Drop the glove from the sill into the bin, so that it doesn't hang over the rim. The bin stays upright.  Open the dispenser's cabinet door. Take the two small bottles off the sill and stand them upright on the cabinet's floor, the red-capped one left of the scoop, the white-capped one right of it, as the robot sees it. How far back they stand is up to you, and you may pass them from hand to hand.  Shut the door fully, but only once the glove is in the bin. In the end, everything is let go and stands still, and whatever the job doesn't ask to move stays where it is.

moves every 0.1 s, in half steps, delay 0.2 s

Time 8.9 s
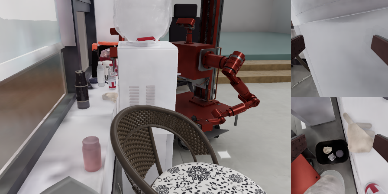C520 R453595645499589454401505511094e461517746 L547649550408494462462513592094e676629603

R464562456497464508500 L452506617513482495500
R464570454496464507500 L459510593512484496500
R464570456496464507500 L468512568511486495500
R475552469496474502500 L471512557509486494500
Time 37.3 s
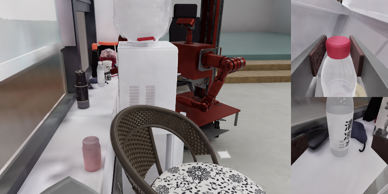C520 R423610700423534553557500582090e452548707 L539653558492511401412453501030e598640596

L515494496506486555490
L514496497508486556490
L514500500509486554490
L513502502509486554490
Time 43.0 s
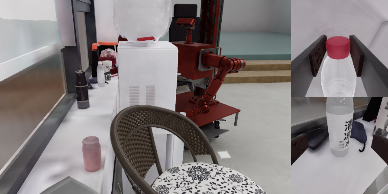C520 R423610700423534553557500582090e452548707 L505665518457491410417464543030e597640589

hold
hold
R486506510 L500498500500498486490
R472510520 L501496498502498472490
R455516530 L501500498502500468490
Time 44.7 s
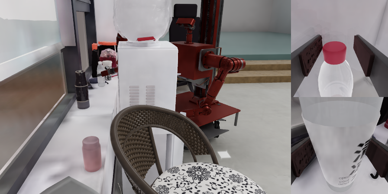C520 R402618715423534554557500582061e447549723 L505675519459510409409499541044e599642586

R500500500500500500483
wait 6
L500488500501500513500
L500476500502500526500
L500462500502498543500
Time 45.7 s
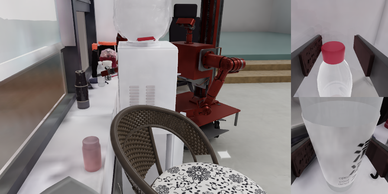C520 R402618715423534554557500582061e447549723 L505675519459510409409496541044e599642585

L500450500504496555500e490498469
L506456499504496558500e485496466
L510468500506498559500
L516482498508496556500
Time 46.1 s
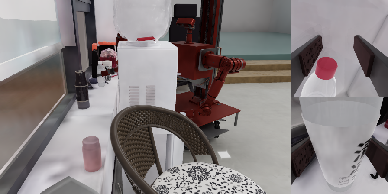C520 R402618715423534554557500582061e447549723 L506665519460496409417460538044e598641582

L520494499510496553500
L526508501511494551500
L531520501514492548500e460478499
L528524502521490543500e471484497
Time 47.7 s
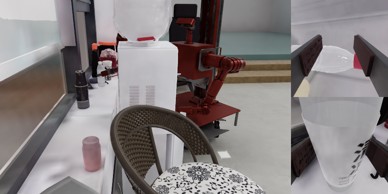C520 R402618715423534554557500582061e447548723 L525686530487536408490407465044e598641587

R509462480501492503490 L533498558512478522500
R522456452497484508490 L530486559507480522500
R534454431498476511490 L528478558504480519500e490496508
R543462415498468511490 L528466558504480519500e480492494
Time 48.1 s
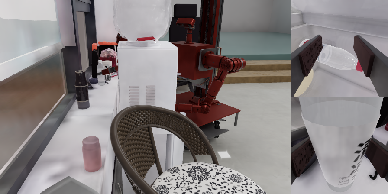C520 R404612711419533549552501586061e448546721 L532685543494543410512411457044e598641591

R546474408497464512490 L523454555502482518500
R547484406497464512490 L520450545502486511500
R551488404495464511490e529496433 L516444537501490506500
R551494407494464508490e528498437 L513440531501500496500
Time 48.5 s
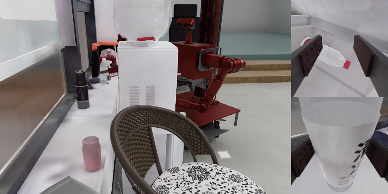C520 R414606691407526526528507596061e452543710 L537677554501544410529414458044e594639591

R551496407496462509490 L514436526502506487500
R551500407494462508490 L512442522500516476500
R551504407493462507490 L510450517495526465500
R553506408493460507490 L509462511493528464500e527512521
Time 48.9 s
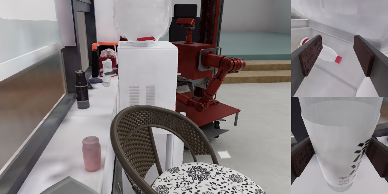C520 R425605671402520497500512599061e458544697 L540663561501545411518412456044e592638590

R556508407494458506490 L510472509493526464500
R556512410494460506490e511534473 L509478508491528460500
R559514409494460506490e505540479 L506482509489530459500
R559520412496458502490 L503486509490526464500
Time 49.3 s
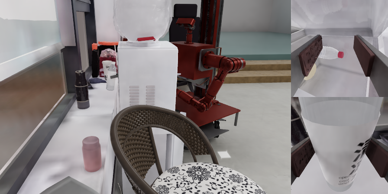C520 R436607651407514467469516594061e463547689 L542657562494540408481410462044e597640594

R558522414496456502490 L506492509491522470500
R562526416498456503490e501528491 L502492508487520472500
R565530418499456502490e494534498 L500494510486520471500
R566540424502456501490 L499496509485522468500
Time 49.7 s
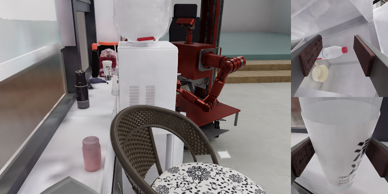C520 R450611631422511438440517578061e465552685 L543654564487535407453415475044e606642601

R564542427502456504490 L496498509484524467500
R566548434504456505490e492530504 L494498513482524469500
R568552435506456506490e484536513 L493500514482524469500
R567560444508456506490 L492502516480526469500
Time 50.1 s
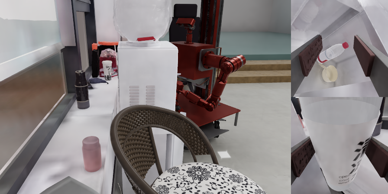C520 R464621615448511416417514553061e465558683 L541653567478528406431428494044e614643605

R569564448509456508490 L488504518478526468500
R567568454509458511490e494536506 L482506527475532466500
R568570459509458511490e487542513 L478508533473540465500e561500513
R564576466510458514490 L475510536476540467500
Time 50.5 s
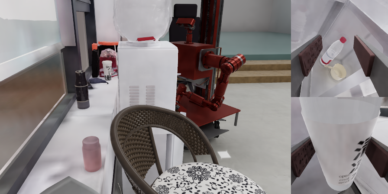C520 R479634603477515404403506524061e464564684 L538653571464519409417449522044e623644607

R566578470509458516490 L477510538480538472500
R565582476510460517490e501548503 L474504553480544472514e573494510
R569582477509460518490e499552509 L471498567480552469514e582488514
R566582482507462519490 L480488569484548474500
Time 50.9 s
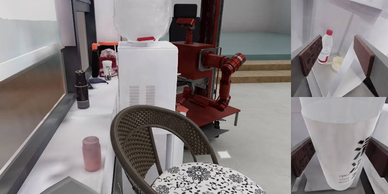C520 R493651597506521402400494493061e465573683 L532654580440515421421476556053e636643608

R564586488507462522490 L490482573488540482500
R558582489505464521490 L495474572490534486500e564462548
R556578492504466519490e513558506 L500470572492530487500e562452561
R539556492503476517490e502548518 L504476555496520492500
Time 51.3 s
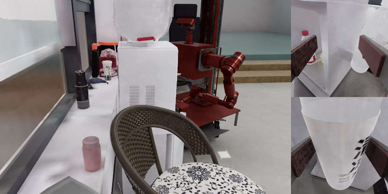C520 R505669594528528408408480466061e467583683 L528650596420519443441495581058e650639613

R532540500503484509490 L505480539497514493500
R514518497502492504490 L503488521498508496500e518476527
R503504499 L501500506
hold
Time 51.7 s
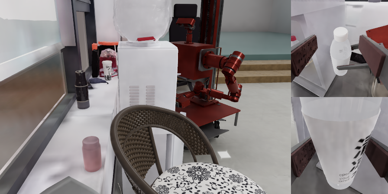C520 R511679593537533413416473453061e469590683 L529646605415521452451501587058e658633621

hold
hold
L482506490501498498500
L464514483503496495500
L454516479503496495500
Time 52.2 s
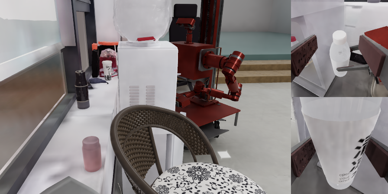C520 R511679593537534414416473453061e470591683 L528646603416522451449500586058e657632623

L452516478502498497500
L458512476
L464510478
L481506489500500500460
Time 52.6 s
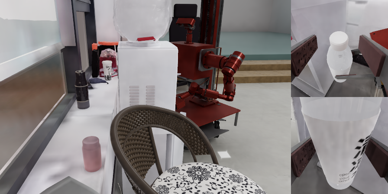C520 R511679593538534414416473453061e470591683 L518650599417525450448500585058e649633624

L495500497500500500460e490512486
L500500500500500500467e495510487
L500500500500500500475
L500500500500500500476
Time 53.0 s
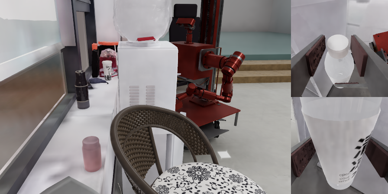C520 R511678593537534414416474453061e470591683 L516650597417525449448500585034e645635623

L500500500500500500476
hold
hold
hold
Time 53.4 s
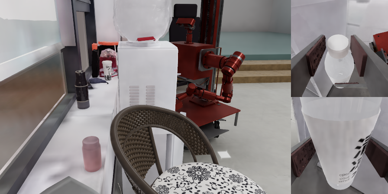C520 R511678593537534414416474453061e470591683 L516650597417525449448500585034e645635623

hold
R500500500499500502530
R500500500499500502530
R500502500501500498518
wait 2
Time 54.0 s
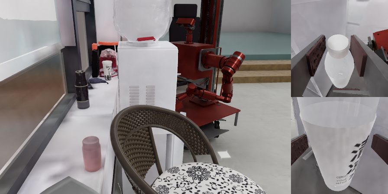C520 R511678593538533414416473453090e470590683 L516651598418526450448501585034e645635623

hold
R492494519
R484486538
R474474550
R462464559e446468551 Le492512483
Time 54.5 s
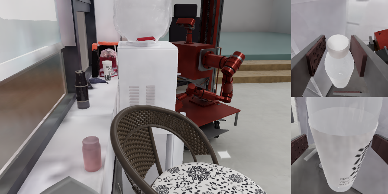C520 R511676596539533414416474452090e467588685 L516651598418526450448501585034e645636622

R456448550e448454552 Le492514480
R454436536
R463448526 L514512493503498495490
R472462517 L532524485507496490490
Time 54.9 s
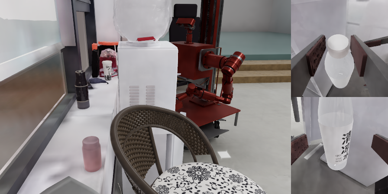C520 R503666607538533414416473453090e458580693 L515651598417525450448501586034e645636621

R486480507 L540532481509496487490
R494494501 L546538475510494485490e523506480
L545540473509492487490e518510476
L541540468506490487490
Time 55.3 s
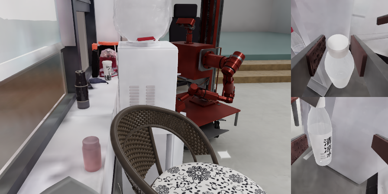C520 R499661609538533413416473453090e456572695 L524658593422536448444500583034e649636621

L534538460502488489490
L529538457498486489490
L518534452491478492490
Re496506509 L510530446487474494490e454522483
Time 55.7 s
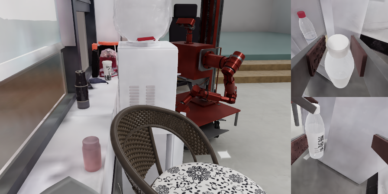C520 R499661609538533414416473453090e456573695 L531665585430543442438504578034e650636619

Re495508511 L502522451487474494490e440526474
L494512455486474495490
L491508463489472495490
L491504467491470496490e409524460
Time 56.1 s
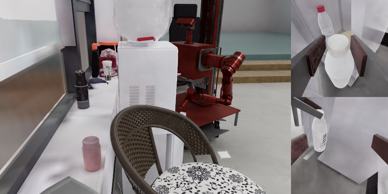C520 R499661609538533413416473453090e455573696 L533671574445539426424514563034e640639617

L492502473494468498490e393532430
L492500473497468498490
L494498474499470497490
L496496473501470498490
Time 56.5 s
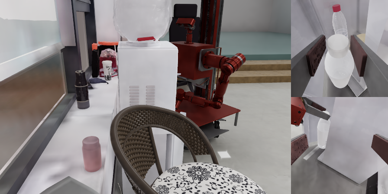C520 R499661609538533413416473453090e455573696 L532673569466538414412517543034e620642609

L494496467507476507490
L490494457511482512490
L481508460513498523490
L470514463514510536490
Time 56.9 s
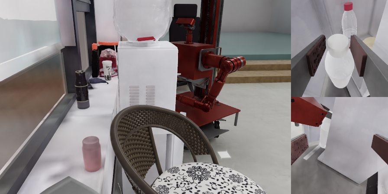C520 R499661609538533413416473453090e455573697 L530673563479542412405511528034e605643597

Re496506509 L475514473511512529490
Re496508509 L480512479509512523490
L492506487503506509514
L501502491e506502502
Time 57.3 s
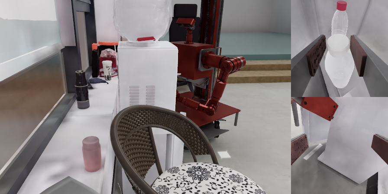C520 R499661609538533413416473453090e454573697 L523675558461544419408485536033e610645591

L504500493498498499496e502500504
L500500500500500500491
L500500500500500500500
hold
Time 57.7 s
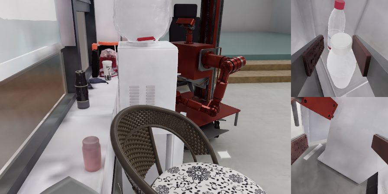C520 R499661609538533413416473453090e454574698 L523676558460544419408484536036e613646590

L501500496
L503500495
L503498495
L502498494
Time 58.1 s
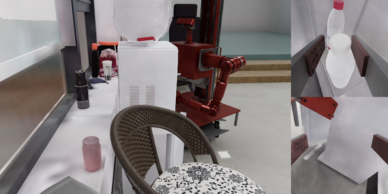C520 R499661609538533413416473453090e454574698 L523675558460544420408483536036e613646590

L503490495
L506480499496498499500
L506474499
L506474499496498499500
L517482511491494492500e498494535
